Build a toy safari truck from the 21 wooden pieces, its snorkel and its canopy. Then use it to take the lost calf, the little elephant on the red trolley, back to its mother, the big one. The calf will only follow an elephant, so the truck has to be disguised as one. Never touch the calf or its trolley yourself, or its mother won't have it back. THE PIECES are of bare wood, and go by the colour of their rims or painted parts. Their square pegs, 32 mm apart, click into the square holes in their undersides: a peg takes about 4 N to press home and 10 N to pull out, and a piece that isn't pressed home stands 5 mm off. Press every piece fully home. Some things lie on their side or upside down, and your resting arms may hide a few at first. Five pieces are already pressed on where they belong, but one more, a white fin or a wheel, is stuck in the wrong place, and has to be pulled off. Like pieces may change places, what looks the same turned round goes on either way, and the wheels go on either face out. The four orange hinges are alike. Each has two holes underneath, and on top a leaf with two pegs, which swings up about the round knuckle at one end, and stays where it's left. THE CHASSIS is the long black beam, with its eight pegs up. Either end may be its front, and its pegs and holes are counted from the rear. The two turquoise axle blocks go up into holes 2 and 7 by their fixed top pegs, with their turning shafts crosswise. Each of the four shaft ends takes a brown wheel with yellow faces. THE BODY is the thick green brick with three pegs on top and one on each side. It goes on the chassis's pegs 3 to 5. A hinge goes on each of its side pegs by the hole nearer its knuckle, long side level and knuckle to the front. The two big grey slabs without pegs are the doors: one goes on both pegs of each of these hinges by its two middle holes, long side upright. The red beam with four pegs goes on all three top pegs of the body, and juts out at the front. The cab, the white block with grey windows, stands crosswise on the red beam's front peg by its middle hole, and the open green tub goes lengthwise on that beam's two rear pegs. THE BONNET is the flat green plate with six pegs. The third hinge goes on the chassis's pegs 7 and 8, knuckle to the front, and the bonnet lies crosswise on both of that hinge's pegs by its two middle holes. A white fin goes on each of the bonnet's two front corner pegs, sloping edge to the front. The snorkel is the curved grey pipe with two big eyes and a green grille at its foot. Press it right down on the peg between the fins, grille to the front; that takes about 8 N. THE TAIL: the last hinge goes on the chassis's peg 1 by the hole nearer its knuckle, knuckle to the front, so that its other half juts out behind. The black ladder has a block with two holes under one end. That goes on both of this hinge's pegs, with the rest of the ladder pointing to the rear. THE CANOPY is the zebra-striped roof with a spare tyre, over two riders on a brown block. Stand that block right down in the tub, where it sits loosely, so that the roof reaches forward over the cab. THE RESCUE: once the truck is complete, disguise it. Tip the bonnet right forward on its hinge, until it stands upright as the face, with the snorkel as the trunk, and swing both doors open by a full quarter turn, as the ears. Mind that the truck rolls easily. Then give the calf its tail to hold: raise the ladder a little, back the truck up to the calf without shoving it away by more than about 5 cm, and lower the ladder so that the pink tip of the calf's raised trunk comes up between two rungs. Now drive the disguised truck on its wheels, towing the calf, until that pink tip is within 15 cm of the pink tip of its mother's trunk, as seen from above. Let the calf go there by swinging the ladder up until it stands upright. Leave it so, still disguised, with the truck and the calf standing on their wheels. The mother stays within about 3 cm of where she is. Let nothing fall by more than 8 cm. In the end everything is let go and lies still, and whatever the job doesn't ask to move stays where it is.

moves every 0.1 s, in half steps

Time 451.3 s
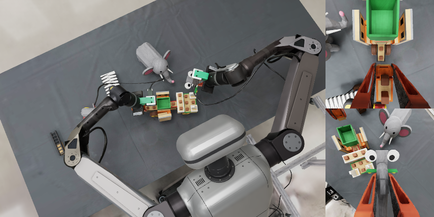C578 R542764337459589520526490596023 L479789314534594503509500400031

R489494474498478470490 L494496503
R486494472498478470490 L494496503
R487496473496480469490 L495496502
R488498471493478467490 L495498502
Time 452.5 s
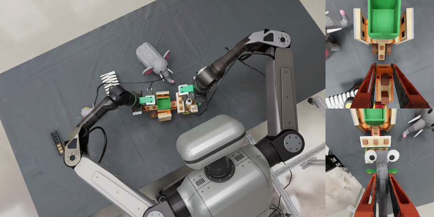C578 R539766323496600504493496600023 L479788314533594503509500400031

R499514481497494496490
R500510487
R501512489497498496490
R504514493
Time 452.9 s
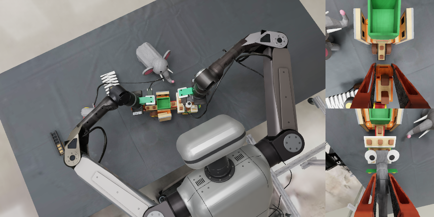C578 R539767321497600502491497600023 L479788314533594503509500400031

R503516495496500498490
R503516495
R502514496496502498490
R502514496
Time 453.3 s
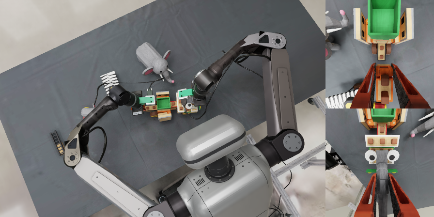C578 R539769320498600501491499600023 L479788314533594503509500400031

R501512498
R502512496497502496490
R501510498
R501510498
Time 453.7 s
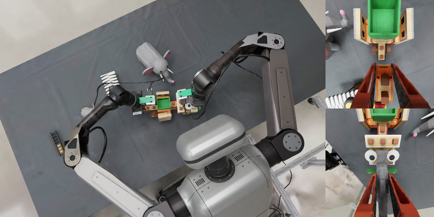C578 R539771320499600500491500600023 L479788314533594503509500400031

R501508498
R501508498
R503508499
R502510501
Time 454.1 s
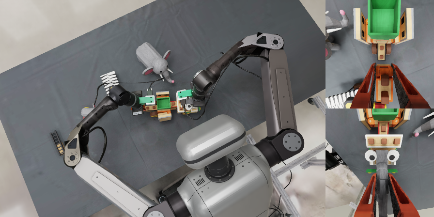C578 R539772319499600499491501600023 L479788314533594503509500400031

R502510501
R503510499
R502508501
R503508499
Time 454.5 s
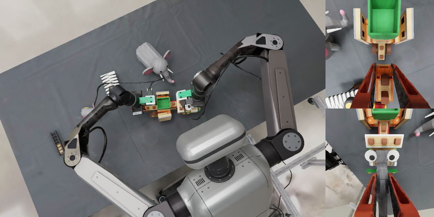C578 R539773319499600499491501600023 L479788314533594503509500400031

R502508501
R502508501
R502508501
R502506501
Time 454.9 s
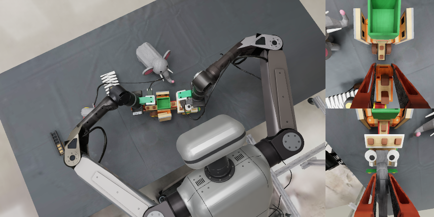C578 R539773319499600499491501600023 L479788314533594503509500400031

R502504501
hold
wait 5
R500502500
R500506500
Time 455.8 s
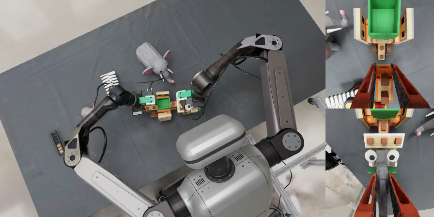C578 R539774319500600499491501600023 L479788314533594503509500400031

R502508501499500502490
R502510501
R502510501500502500490
R502508501
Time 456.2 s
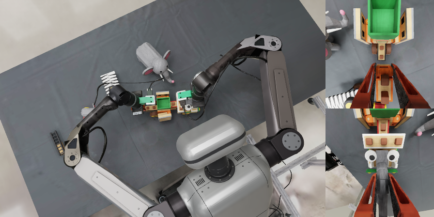C578 R539776320499600499492501600023 L479788314533594503509500400031

R500506500
R501506503
R501506503
R501506503
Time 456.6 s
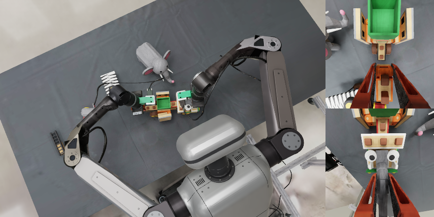C578 R539777320499600499492501600023 L479788314533594503509500400031

R501506503
R501506503
R502506501
R502504501
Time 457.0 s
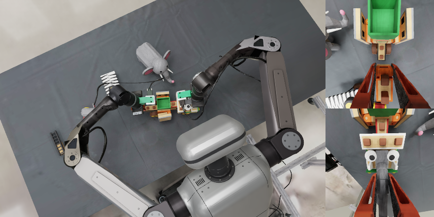C578 R539778320499600500493500600023 L479788314533594503509500400031

R502506501
R502508501
R502508501
hold
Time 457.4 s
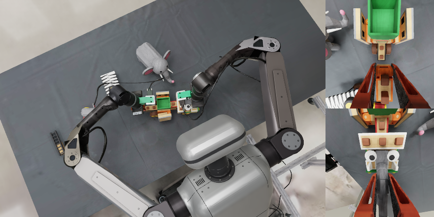C578 R539779320499600500493500600023 L479788314533594503509500400031

R500504500
R500504500
R500504500
hold
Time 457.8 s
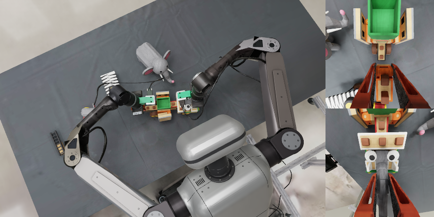C578 R539779320499600500493500600023 L479788314533594503509500400031

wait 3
R501506498
R501508498
R502510496
R502510496
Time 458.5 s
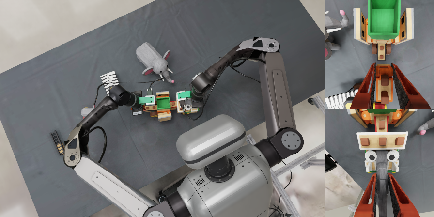C578 R539780320499600500493500600023 L479788314533594503509500400031

R503514495
R503512495497500501490
R503510495
R505510496
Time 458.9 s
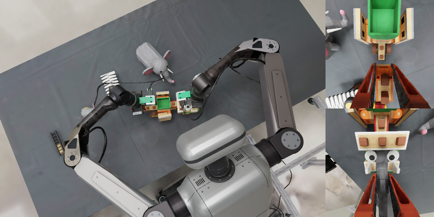C578 R539781320499600500493500600023 L479788314533594503509500400031

R506510494496500498490
R506512494
R506512492
R506512492
R506512492
R502504496
R500498500500498500490
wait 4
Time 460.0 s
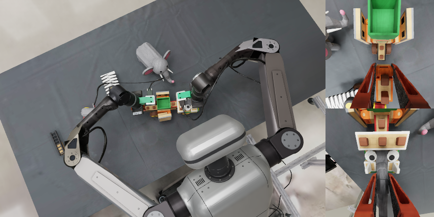C578 R539781321499600499492501600023 L479788314533594503509500400031

R500500500500500500514 L509506500
R500500500500500500508 L517514502
L526518503
R500488500 L527524501
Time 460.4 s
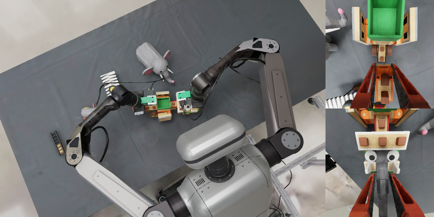C578 R539781320499600499492501600031 L481791315532595503510499401031

R500476500 L521526502
R500470500 L520528501
R498476504 L515518501
R498476504 L508510502
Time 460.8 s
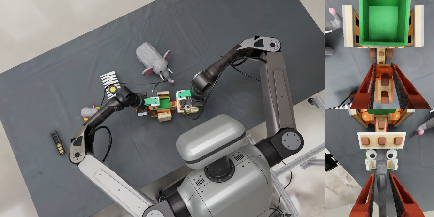C578 R539778321500600499492501600031 L483795314533594502509499400031

R500474500 L504506502
R499472502 L501508503
R499472502 L504508502
R499476502 L504508502
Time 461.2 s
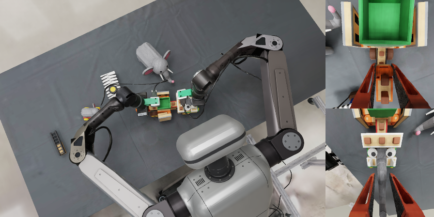C578 R539774321500600499492501600031 L483796315533595502510499400031

R499478502 L504506502
R500480500 L504506502
R500482500 L504506502
R499482502 L504504502
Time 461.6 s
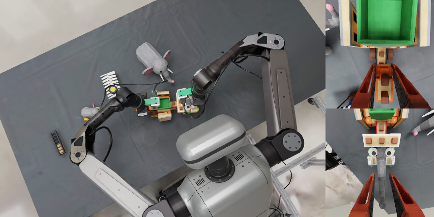C578 R539772321500600499492501600031 L483797315533595502510499400031

R498484504504500502500 L504502502
R497484505 L504502502
R498486504
R500488504504500502500
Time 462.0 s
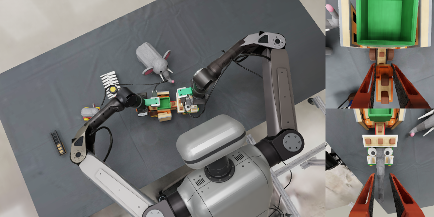C578 R539770321499600500492499600031 L484797315533594503510499400031

R501488503
R501488503
R500490504504500502500
R501490503
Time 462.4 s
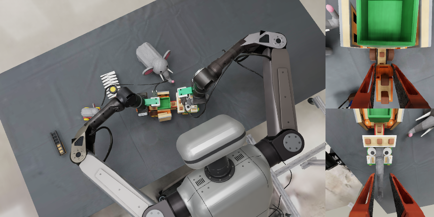C578 R539769322498600501491498600031 L484797315533594503510499400031

R501490503
R500490504
R498490504503500504500
R499490502
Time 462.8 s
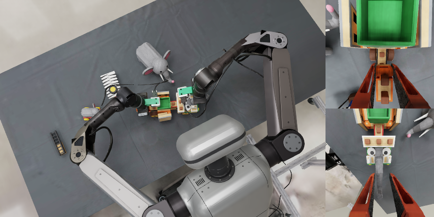C578 R539767322497600502491497600031 L484797315533594503510499400031

R501490503
R501490503
R501490503
R499490502502502501500
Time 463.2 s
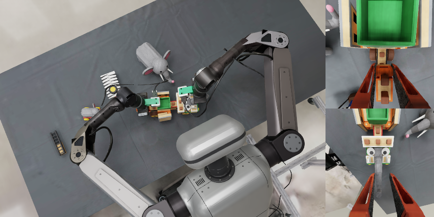C578 R539767322497600503491497600031 L484797315533594503510499400031

R499490502
R499492502
R500494500
hold
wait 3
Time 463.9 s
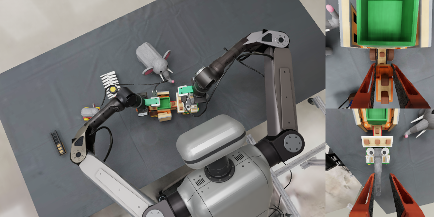C578 R539766323497600504492496600031 L484797315533594503510499400031

hold
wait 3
L502500501
L504500502501502498490
L504500505
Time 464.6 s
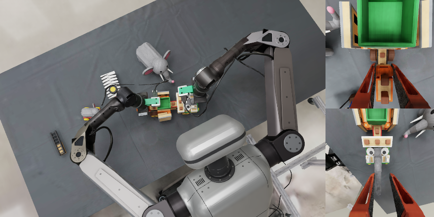C578 R539765323497600504492496600031 L484797315533594503509500400031

L504500502
L505502503501502498490
L505502503
L504502502501502498490
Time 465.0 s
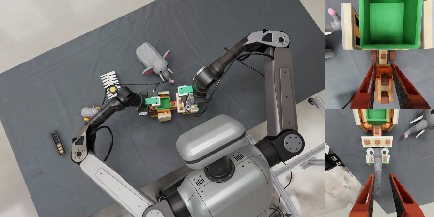C578 R539765323496600504492496600031 L485798316534594504508501400031

hold
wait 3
L501502498
L501504498
L501504498
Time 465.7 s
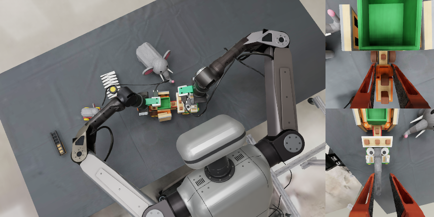C578 R539765323496600504492496600031 L485798316534594503507501400031

L501504498
L501504498
L500502500
hold
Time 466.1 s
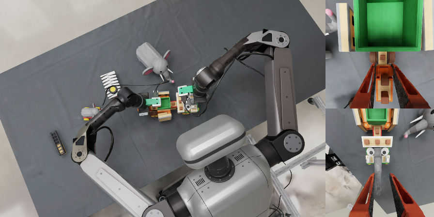C578 R539765323496600504492496600031 L485799315535594503507501400031

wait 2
L499502502
hold
L499504502
L500504500
L500506500
L500506500
L500506500
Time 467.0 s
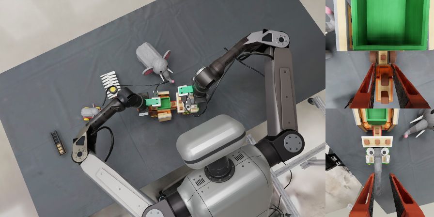C578 R539765323496600504492496600031 L485800316535594503507501400031

L500506500
L500506500
L500506500
hold
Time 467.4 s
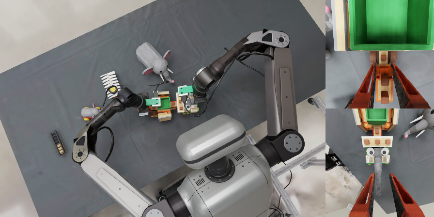C578 R539765323496600504492496600031 L485801316535594503507501400031

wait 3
L500504500
L500508500
L499510497499500502490
L497512496
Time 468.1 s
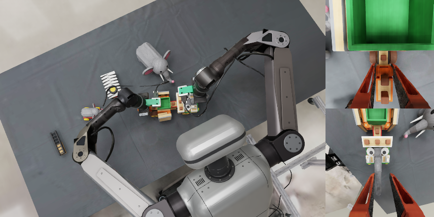C578 R539765323496600504492496600031 L485801316534594503507501400031

L497516496
L498516495
L497518494497498501490
L497516494
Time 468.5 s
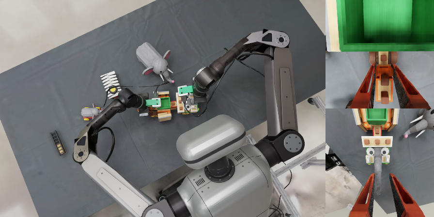C578 R539765323496600504492496600031 L485802316534594503507501400031

L498514492
L498516492
L498518492
L498518492
L498516492
L500508496
L502500501500500500490
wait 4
L500502500500500500515
L500502500500500500515
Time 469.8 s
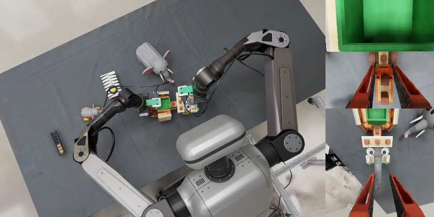C578 R539765323496600504492496600031 L485803316534594503507501400038

L500502500500500500511
hold
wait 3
L496486500
L491476500
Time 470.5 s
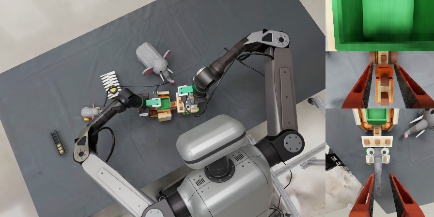C578 R539765323496600504492496600031 L485803316534594503507501400044

L489468499
L483470498499498502500
L483472493499496502500
L481472492499496502500
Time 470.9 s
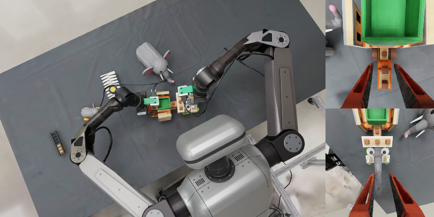C578 R539765323496600504492496600031 L483797316534594504509501400044

L480472491499496502500
L479472493501494503500
L485480494
L482488491499494502507
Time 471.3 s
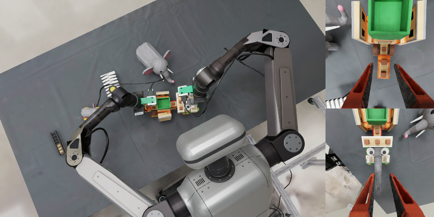C578 R539765323496600504492496600031 L480793316533594506511502401044

L476492485496492503507
L470490484496490503500
L467488485498488504500
L467490485498488504500
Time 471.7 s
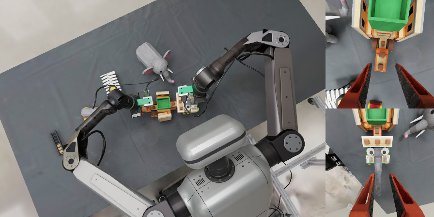C578 R539765323496600504492496600031 L476792313531595506518501402050

L467490485499490502500
L467490485499490502500
L479492489499492502500
L479494489499492502500
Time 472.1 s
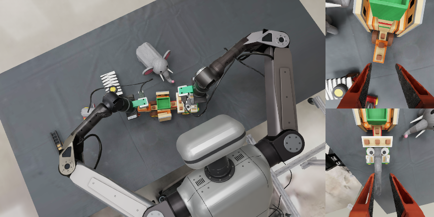C578 R539765323496600504492496600031 L470791311530595508525500403050

L475494487499492502500
L467494485498490504500
L466494484498488504500
L468494483498488504500
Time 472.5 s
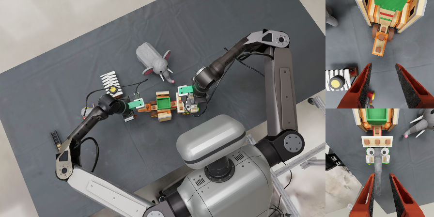C578 R539765323496600504492496600031 L466790309529595509531499405050

L468494483499488502500
L467494485499488502500
L476494489499492502500
L479494489499492502500
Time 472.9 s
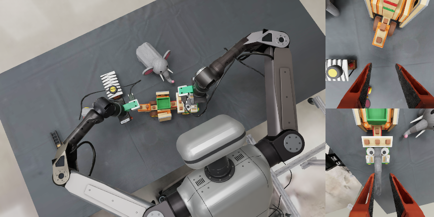C578 R539765323496600504492496600031 L460790306527596510538499408050

L475496487499490502500
L468496483498490504500
L467496485496488503500
L470496484497488501500
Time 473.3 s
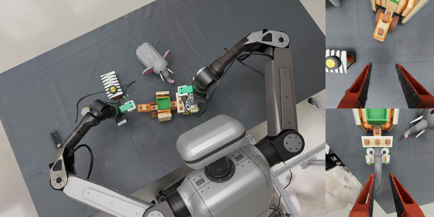C578 R539765323496600504492496600031 L456790304525596510545498411050

L468496483499488502500
L469496486499488502500
L472496485499488502500
L471496487497488501500
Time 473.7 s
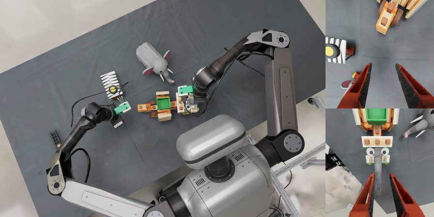C578 R539765323496600504492496600031 L450790301524596511552497414050

L467496485497488501500
L468496483499488502500
L467498482496486503500
L468496483496486503500
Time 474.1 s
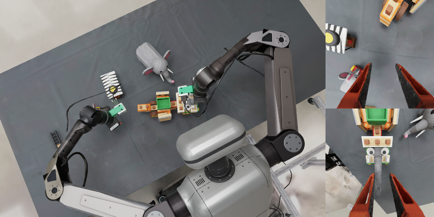C578 R539765323496600504492496600031 L445789299522597512558496419050

L475496487499490502500
L473496488499490502500
L469498486497488501500
L469498486497486501500
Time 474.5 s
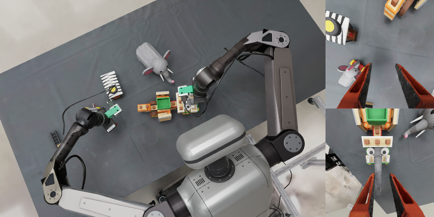C578 R539765323496600504492496600031 L441789297521597512564496423050

L466498484497484501500
L467498482499486502500
L467498482498486504500
L475498487497490501500
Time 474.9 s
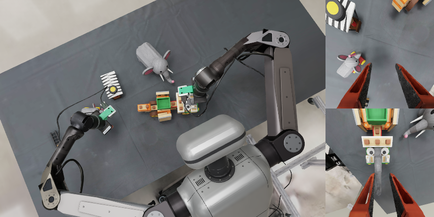C578 R539765323496600504492496600031 L435789294519597513571496429050

L477500488497490501500
L474500486497488501500
L469500481497486501500
L467500480497484501500
